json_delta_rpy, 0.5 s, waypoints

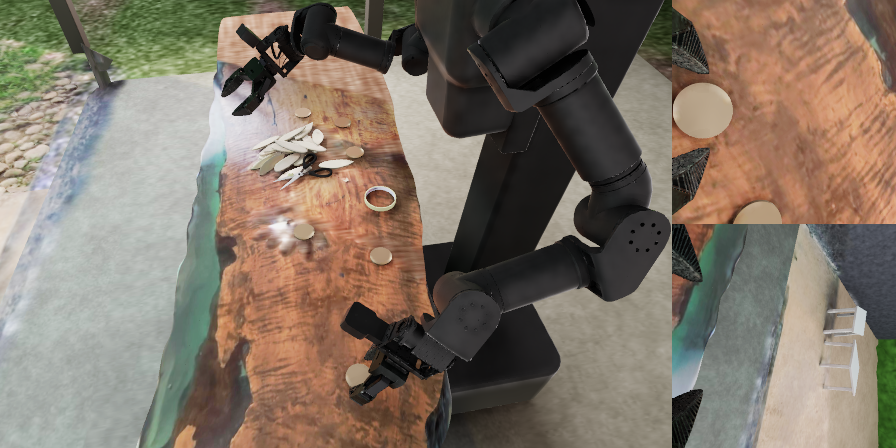R 492 -324 179, 79 24 -56, 28 -96 -1, 95. L 258 398 8, 36 -25 -90, -57 -82 0, 71. Camera 371 778 917, -11 -65 -75, -99 17 0

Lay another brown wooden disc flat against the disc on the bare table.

{"left": {"position": {"x": 0.4, "y": -0.9, "z": 0.0}, "rotation": {"roll": -0.1, "pitch": -0.1, "yaw": -0.1}, "grip": 0.42}}
